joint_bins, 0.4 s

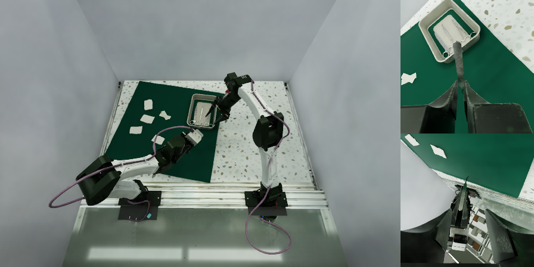R joints 20 129 125 -82 -39 45, 355 -40 177, -17 61 -77, -45 -74 -49, 54. L joints -51 74 27 26 -18 15, 277 64 121, 80 -48 -35, -59 -73 -35, 9. Camera -167 14 962, 49 0 -87, 1 -100 0

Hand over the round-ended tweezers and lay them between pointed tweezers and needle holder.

131 119 108 137 117 134 162 129 148 116 188 143 154 0
